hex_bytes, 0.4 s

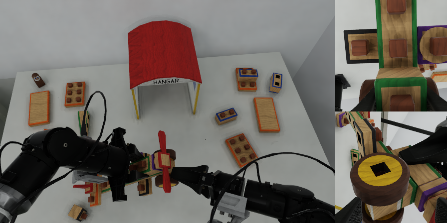R 32 549 165, -91 26 33, -31 -94 -12, 62. L -56 557 184, 57 82 11, -9 -7 99, 31. Camera 772, 0 86 51, 100 0 0

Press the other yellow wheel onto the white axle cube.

7FF7F96A482380180154684D78189E89191FB2EFFF
